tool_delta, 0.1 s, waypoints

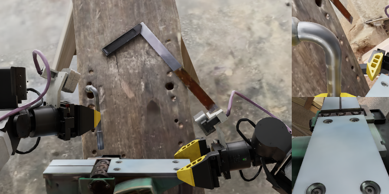R 72 735 126, -98 12 -16, 3 87 49, 94. L -107 711 222, 79 55 26, 61 -72 -34, 8. Camera 839, 0 94 35, 100 0 0

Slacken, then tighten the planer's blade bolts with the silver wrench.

R500501500500500500501 L514494505530486492492
